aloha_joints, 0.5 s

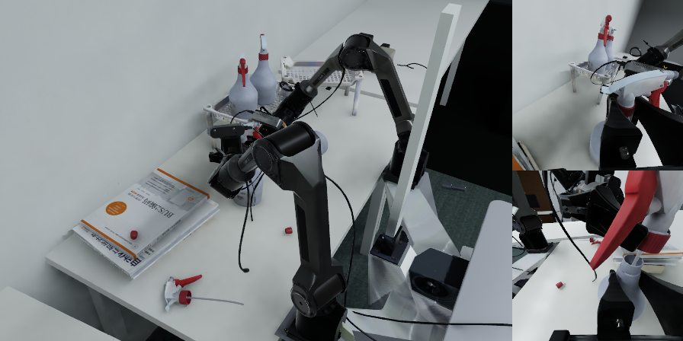R joints 15 121 -61 -86 -67 36, 341 1 120, 5 96 -28, 100 -5 0, 35. L joints -17 104 -48 63 -56 -45, 348 12 184, 41 -89 -21, -89 -44 14, 31. Camera -174 795 834, 41 -67 -62, -85 -52 0
[-0.305, 1.816, -0.842, 1.096, -0.972, -0.790, 0.31, 0.264, 2.121, -1.070, -1.503, -1.171, 0.629, 0.36]

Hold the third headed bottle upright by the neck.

[-0.285, 1.866, -0.803, 1.042, -1.067, -0.736, 0.28, 0.263, 2.121, -1.069, -1.503, -1.171, 0.630, 0.00]
